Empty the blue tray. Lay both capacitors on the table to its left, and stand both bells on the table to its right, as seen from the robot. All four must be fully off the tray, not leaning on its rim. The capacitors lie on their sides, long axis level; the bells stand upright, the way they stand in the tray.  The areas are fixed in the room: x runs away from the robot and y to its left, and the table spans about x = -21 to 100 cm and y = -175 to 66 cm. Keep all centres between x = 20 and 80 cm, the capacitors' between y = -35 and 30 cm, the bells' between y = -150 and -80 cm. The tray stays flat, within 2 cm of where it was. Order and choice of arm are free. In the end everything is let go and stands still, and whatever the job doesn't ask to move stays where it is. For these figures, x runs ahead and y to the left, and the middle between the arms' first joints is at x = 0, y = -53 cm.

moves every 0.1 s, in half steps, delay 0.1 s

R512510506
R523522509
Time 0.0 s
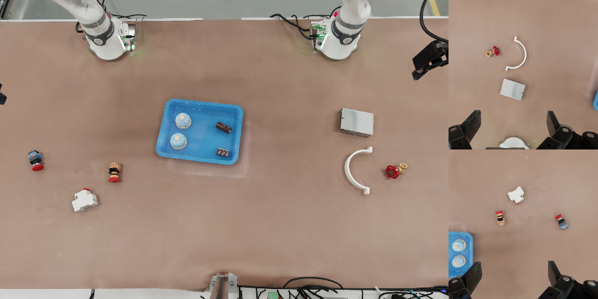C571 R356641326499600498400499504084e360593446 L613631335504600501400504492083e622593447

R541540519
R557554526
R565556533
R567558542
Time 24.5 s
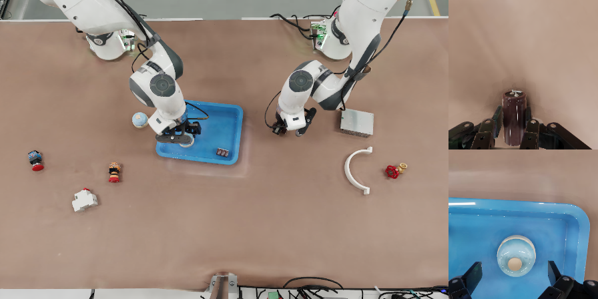C571 R454751349499600500400499504083e386613414 L552761361500600500450500413029e605608416

R501548496
R503540497
R503530497
R504524499
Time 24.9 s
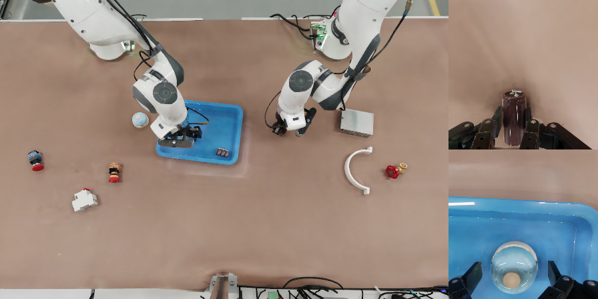C571 R454759348500600501400500504083e388617411 L552761361500600500450500413029e605608416

R504518499
R504514499
R504508499 L500498500500500500514
R502504500 L500496500500500500508
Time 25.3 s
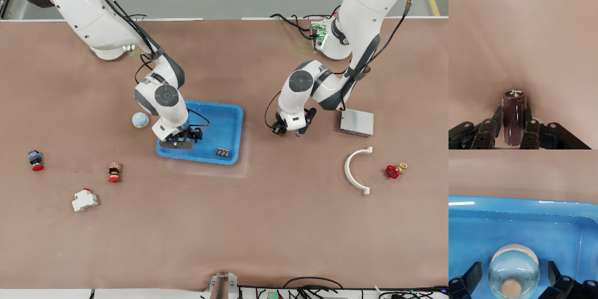C571 R454762348500600501400500504083e389619410 L552761361500600500450500413029e605608416

L500494500500500500519
L500492500500500500515
R502498500500500500492 L500488500500500500517
R502498500500500500492 L500484500500500500509
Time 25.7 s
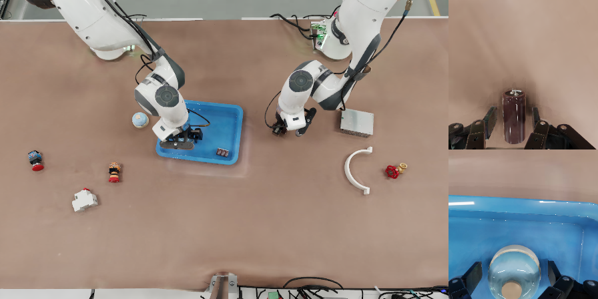C571 R454762348500600501400500504083e389619409 L552761361500600500450500413048e605608416

R502498500500500500488 L500478500500500500508
L500472500
R500500500500500500460 L500454500
R500500500500500500460 L500438502
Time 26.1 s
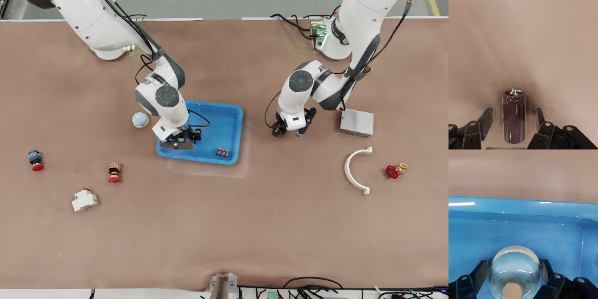C571 R455762348500600501400500504070e390619409 L552760360500600499450499413056e606608416

R500500500500500500460 L500414502
R500500502500500500460 L501398506
R500490502500500500460 L495386503502500498500
R500478502500500500460 L486382501502498498500
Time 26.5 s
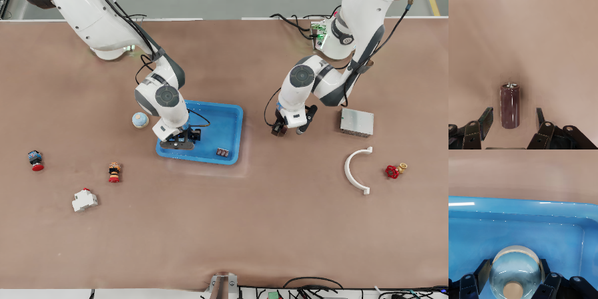C571 R455762348500600500400500504065e390619410 L550751359499600498451498413056e607604421

R498450500 L467394497501496496500
R494422501 L449408491501496496500
R477400505 L438434489503494497500
R456388512 L432456489503492497500
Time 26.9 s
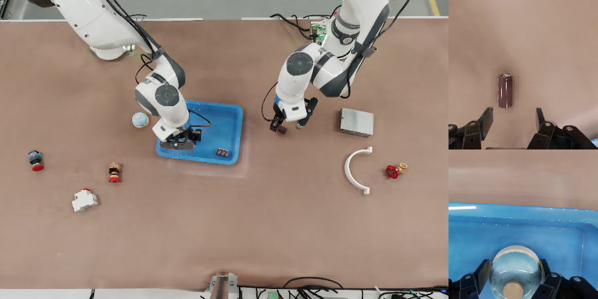C571 R455757345500600498400500504065e388617411 L544738356501600495452496412056e607601427

R442388517 L434472490503492497500
R417410523506498501490 L433486486505492497500
R399432527506498499490 L434498480505494495500
R388450529506498499490 L435504476503494495500
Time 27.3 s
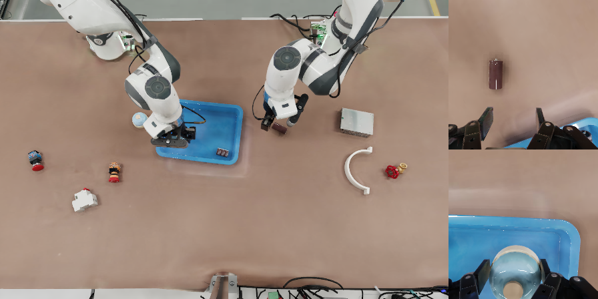C571 R448745342499600497400499505065e384611416 L535734354502600494456496410056e605602426

R384468530508498498490 L434506472503494495500
R386476530506498499490 L434506472503494495500
R389482527505498497490 L436502471503492493500
R420484528 L454500478503494493500
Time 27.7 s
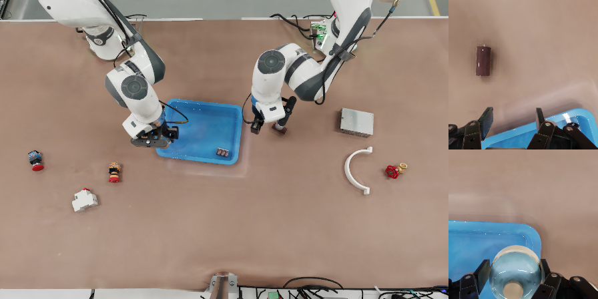C571 R432743342498600499400498505065e378606420 L526735351503600494459495409056e601606422

R422484526 L452498478503494493500
R417484523 L452498476501494494500
R404484522 L445498474501494494500
R421482522 L456498479501496496500
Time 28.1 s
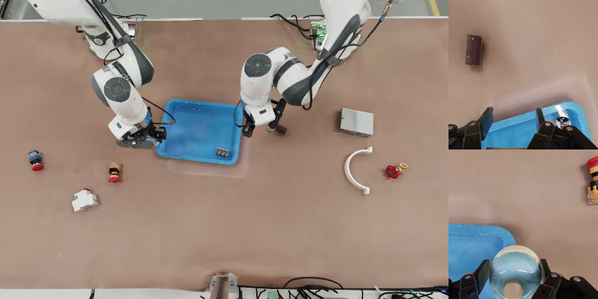C571 R421743341498600500400498505065e374604421 L519734348505600493461495408056e597610418

R419492520 L450500478503496495500
R419500522 L448500477503494493500
R417508521 L443498474501494494500
R420528520 L430498471501492494500
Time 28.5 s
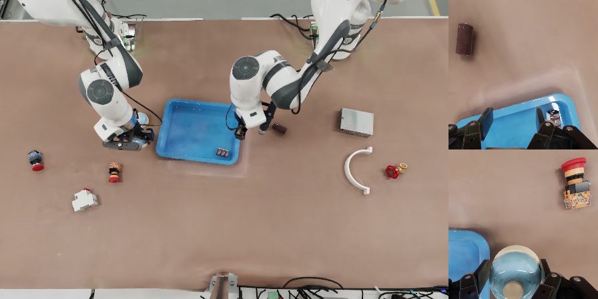C571 R410745341498600500400498505065e371603422 L512734345506600492464495407056e592614416

R429544520 L421500469501492494500
R449540520 L436500471501494494500
R467554518 L429504469501494494500
R481560515 L429506467501494494500
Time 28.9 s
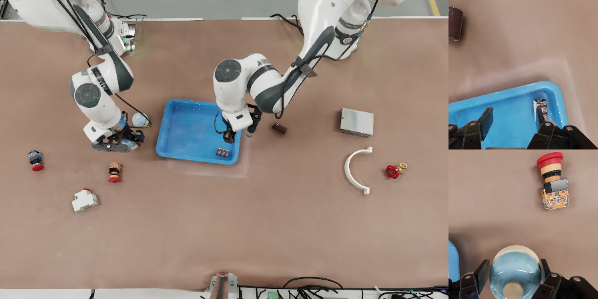C571 R401751341499600500400499506065e369605420 L502734342508599491467494406056e586620413

R489550513 L440504472503494495500
R490546510 L442508472503494495500
R492536508 L451512474503494495500
R493528506 L457512475501494496500
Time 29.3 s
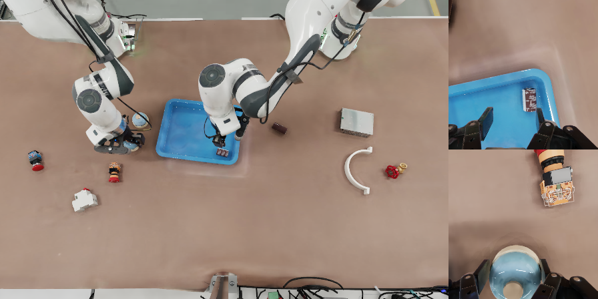C571 R400759342500600501400500506065e369607415 L494736339509599490469494405056e580627411

R495520505 L465510481501496496500
R497514505 L472510486
R497510503 L479510490
R497508503 L484510491
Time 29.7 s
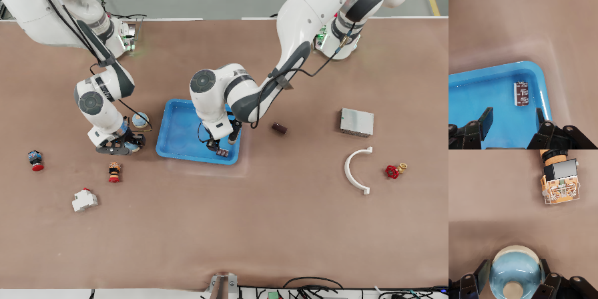C571 R400762343500600501400500505065e369609413 L490738336510599489470493405056e576633409

R496508501 L488510490503498495500
R496508501 L490508494
R496504501 L493508495
R496500501 L495510497
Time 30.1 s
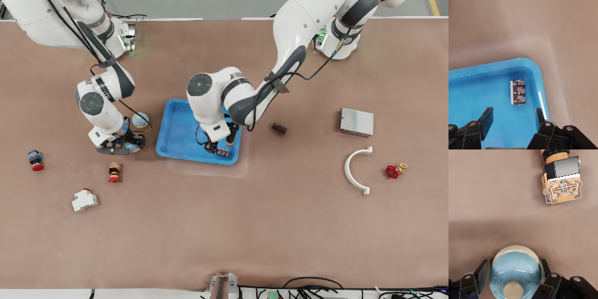C571 R400763343500600501400500505065e369609413 L488740335510599489471493405056e574636408

L498506498
hold
hold
L498494500
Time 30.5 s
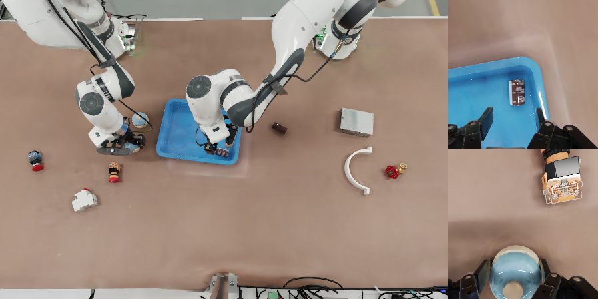C571 R400763343500600501400500505065e369610413 L488742335511599490471493405056e574638408

L498494500
hold
hold
hold
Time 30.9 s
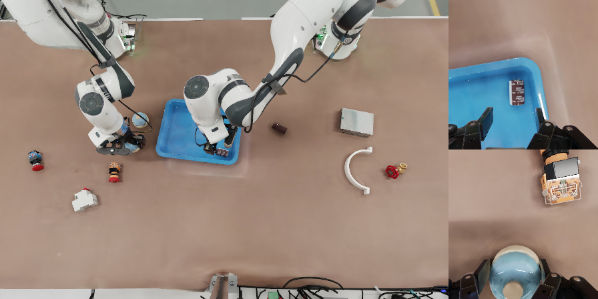C571 R400763343500600501400500505065e369610413 L488741335512599490471494404056e573638408

L500504502
hold
hold
hold
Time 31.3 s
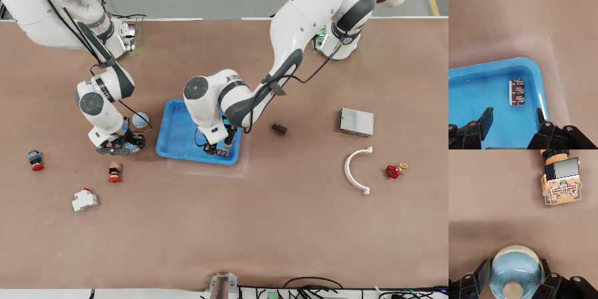C571 R400763343500600500400500504065e369610413 L488742335512599491471494404056e573639408

hold
hold
hold
hold
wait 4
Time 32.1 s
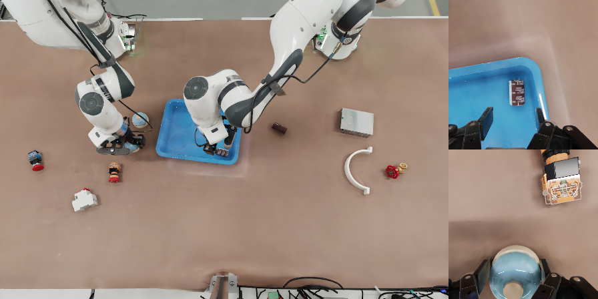C571 R400763343500600500400500504065e369610413 L488742335512599490471494404056e573639408

hold
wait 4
R500496502500500500514 L500512500500498502494
R500496502500500500505 L502526498500498502494
R500494500500500500513 L503546495500498502483
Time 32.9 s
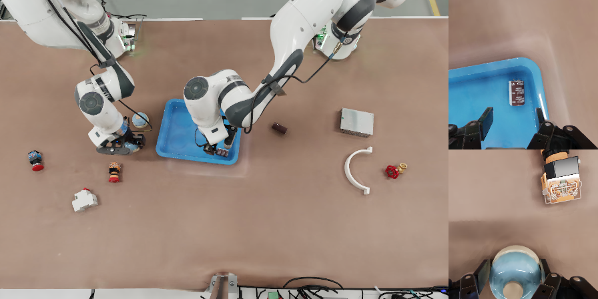C571 R400763343500600500400500504070e369609413 L488742335512599491471495404051e573639408

R500490500500500500508 L503564495500498502488
R502488498500500500510 L503574493500498502489
R500486500500500500505 L503576493
R500474500500500500505 L502568491
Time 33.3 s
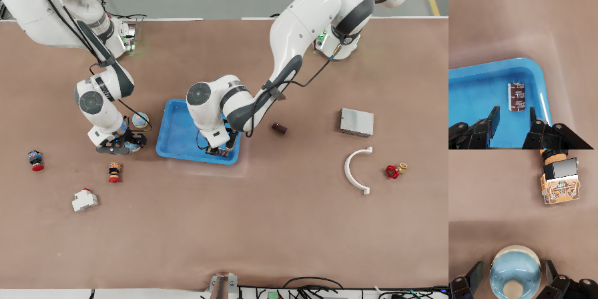C571 R399762343500600500400500504083e369609414 L489749335512599492471496404039e573642406

R500464502 L502558491
R501438504 L502546491
R501416506 L500536490
R502412510 L500528490
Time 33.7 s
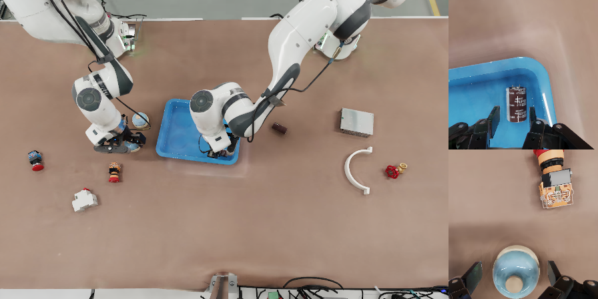C571 R399756342499600498400499503083e369606418 L490756334512599493472496404039e572645405

R502402510 L498524490
R501400512506502499500 L498522490
R503422514506502499500 L498520490
R503436512506502499500 L498518490
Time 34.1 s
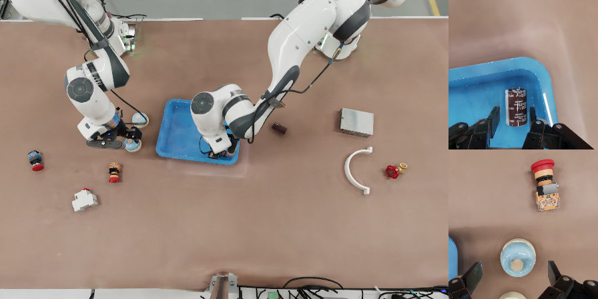C571 R399742341499600498400499503083e368601426 L490758334512599493472496404039e572646405

R505452511505502497500 L496516491
R505470511505502497500 L496516491
R506484509505502497500 L496514493
R506492509505502497500 L496510493
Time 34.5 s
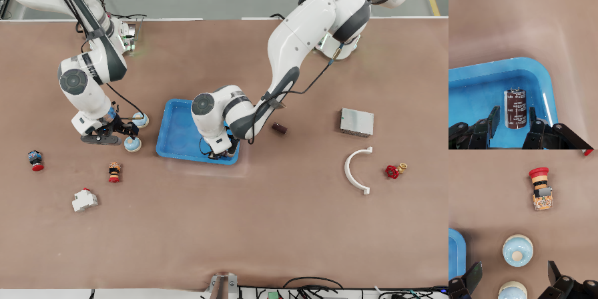C571 R399736342498600498400498503083e368598431 L490759334511599493472496404039e572646405

R508496506507502496500 L496508493
R508496506505502497500 L496506493
R507496505505502497500 L496508493
R509496504505502497500 L496508493496500499461
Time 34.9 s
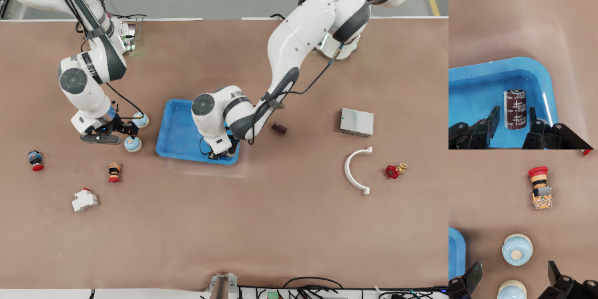C571 R399737342498600498400498503083e368598432 L490759334511599492472496404039e572647405

R509496504505502497500 L497506495496500499461
R509496504505502497500 L497504495498500498461
R507496505505502497500 L497502497498500498470
R507496505505502497500 L497492497498500498470
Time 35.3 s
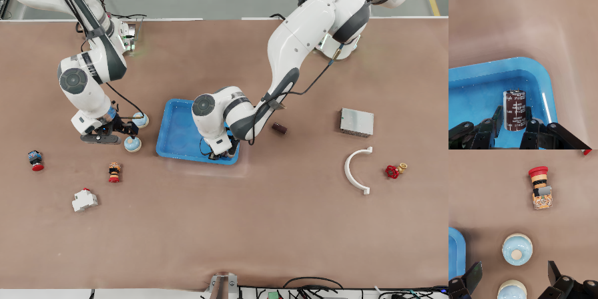C571 R399737343498600498400498503083e368598432 L490760334511599492472496404029e572647405

R507494503505502497500 L497480497498500498470
R506494501 L500450498
R506494501 L504422499
R506494499 L507426505
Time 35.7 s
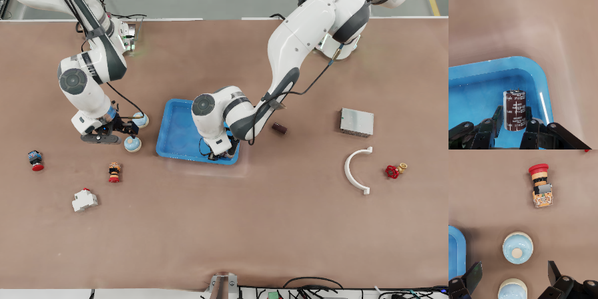C571 R399737343499600499400499503083e367598432 L489757332510599491472494404029e572646405

R506494499 L529416510
R506494499 L549414516
R508494498 L566412520503500495490
R505494497 L592426524505500495490
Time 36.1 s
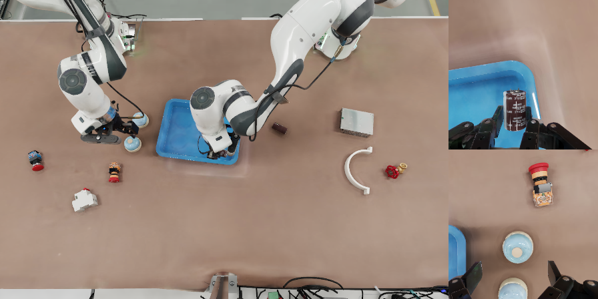C571 R399737344499600500400499504083e367598432 L491746330510599489472492404029e575640406

R505494495 L611442528505500495490
R505496495 L622458532505502497490
R505496495 L596472534
R505496495 L596482536
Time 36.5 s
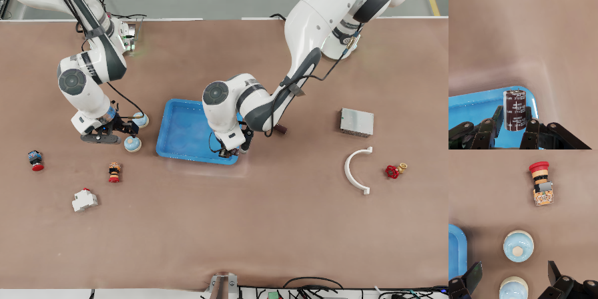C571 R399736344499600500400499504083e367598432 L504740329512599489473493404029e581630407

R505496493 L596488536
R503496493 L604490534
R503496493 L587490532
R503498495 L593486530
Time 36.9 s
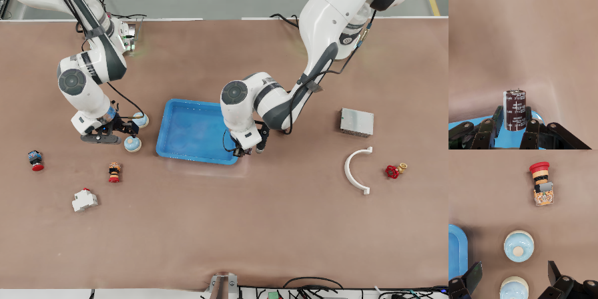C571 R399736343499600500400499504083e367598432 L516741330512599490472493404029e588623409

R503498495 L597484529
R503500497 L605484530
R503500495 L588484527
L593492528
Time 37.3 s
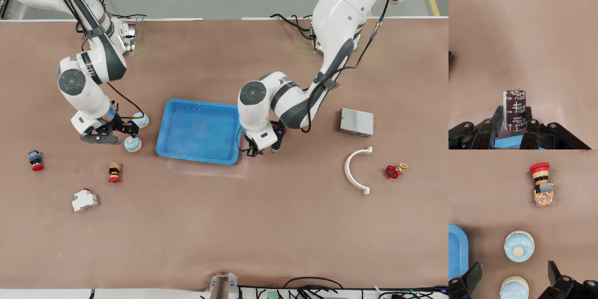C571 R399736343499600500400499504083e367598432 L528741330512599490472494404029e593617411

L593498528
L601506528
L596526527
L590540527
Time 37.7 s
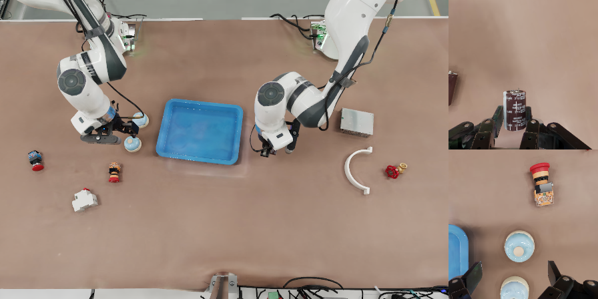C571 R399736343499600500400499504083e367598432 L540743330512599490472494404029e598614412

L570540527
L549542526
L532540522
L520540516
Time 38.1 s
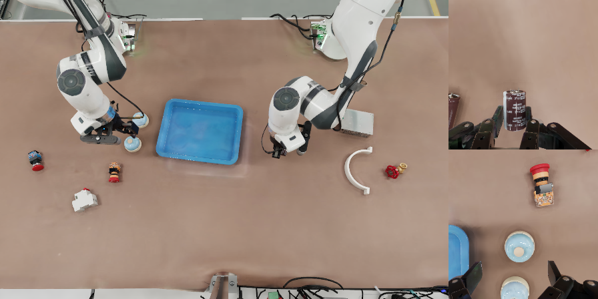C571 R400735343500600500400500504083e367598432 L548751332511599491473494404029e600614411

L513532511
L510532508
L509530504
L509526504
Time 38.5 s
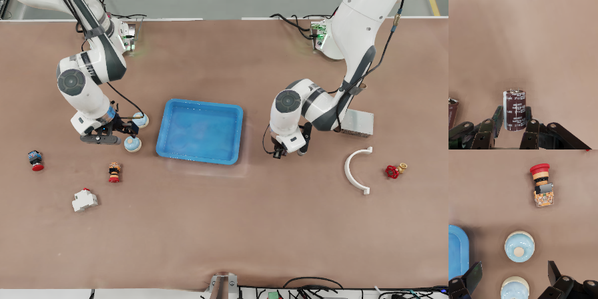C571 R400735343500600500400500504083e367598432 L549756333510599492473495404029e599615410

L507524505
L507518503
L505518503
L505518503
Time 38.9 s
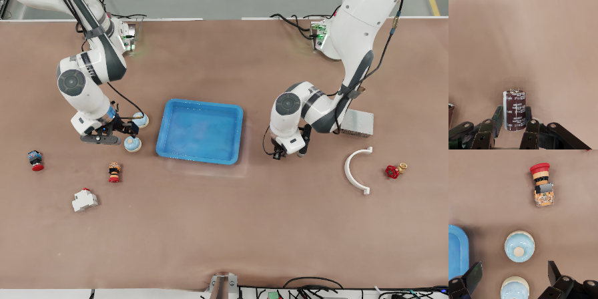C571 R400736343500600501400500504083e367598432 L549759334510599492472495404029e599617408

L504516501
L502510502
L502504502
hold
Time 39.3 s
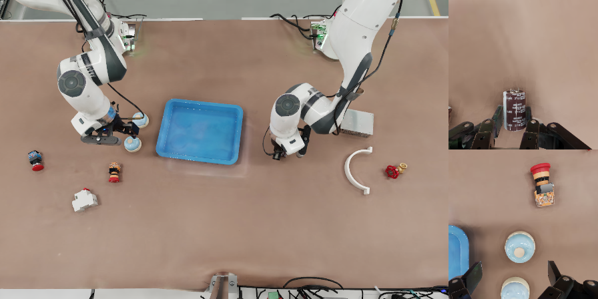C571 R400736343500600501400500504083e367598431 L549760334510599492472495404029e599618408

hold
L504498499
L504498499
hold
hold
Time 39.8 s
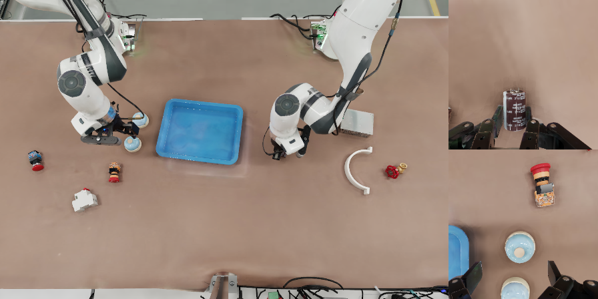C571 R400736343500600501400500504083e367598431 L549760334510599492471495404029e598618408

hold
hold
hold
hold
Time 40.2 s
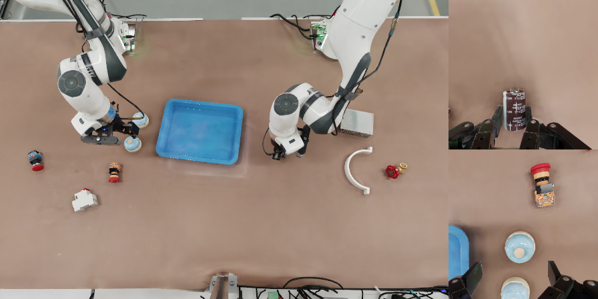C571 R400736343500600501400500504083e367598431 L549760334511599491472494404029e598618408

hold
hold
L502498502500500500514
L502496502500500500508
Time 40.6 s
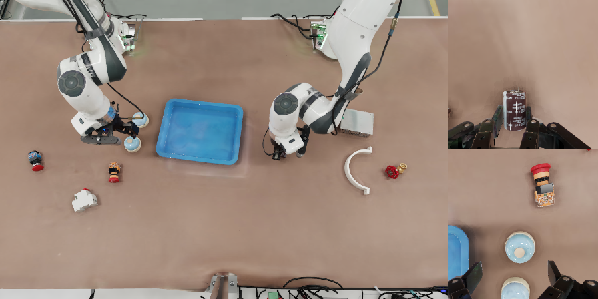C571 R400736343500600501400500504083e367598431 L549760333511599491472494404029e598618408

L501494504500500500519
L501492504500500500514
L501488504500500500518
L503484503500500500508
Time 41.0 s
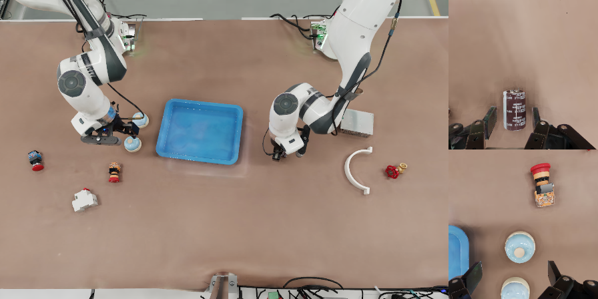C571 R400736343500600501400500504083e367598431 L549760333511599491472494404047e598617408

L501472504500500500508
L499460506
L496428511
L494402518
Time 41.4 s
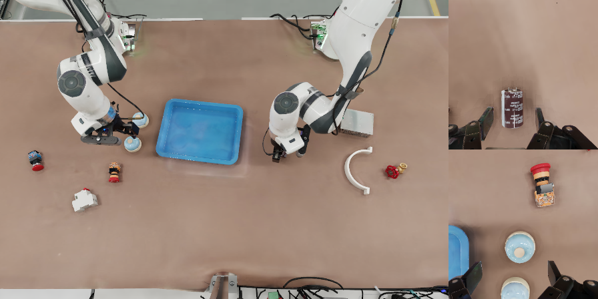C571 R400736343500600501400500504083e367598431 L549757332511599489472492404055e599616410

L492384526
L491376533506498499500
L495398534508500498500
L500424535508500500500
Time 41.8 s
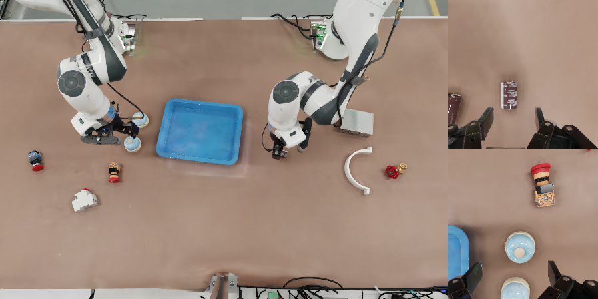C571 R400736343500600501400500504083e367598431 L547741332512598487473491404055e601610415

L503458532510502500500
L503484530511502502500
L502496528511502502500
L502500526511504502500
